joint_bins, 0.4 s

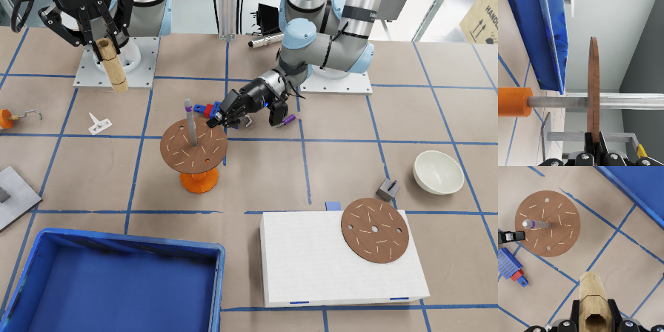R joints 96 -96 80 -77 -90 -30, 433 -196 428, 1 0 -100, 57 -82 1, 29. L joints -104 -95 -141 -124 -53 90, 385 -31 165, 64 -77 -3, 2 -2 100, 6. Camera 878 10 813, -50 6 -86, 2 100 6

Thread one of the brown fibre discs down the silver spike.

128 128 128 128 128 128 1 128 111 125 148 128 128 1
